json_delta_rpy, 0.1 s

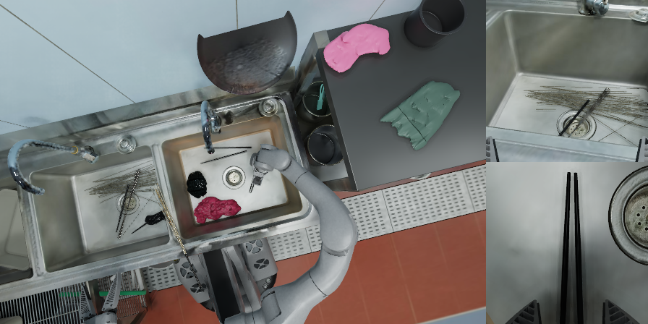R 456 -361 72, -1 1 -100, 61 79 0, 53. L 253 342 327, 80 1 -60, 3 -100 1, 119. Camera 412 -264 1249, 8 -3 -100, -35 -94 0

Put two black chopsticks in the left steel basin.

{"right": {"position": {"x": -0.5, "y": 0.4, "z": -11.9}, "grip": 0.45}}
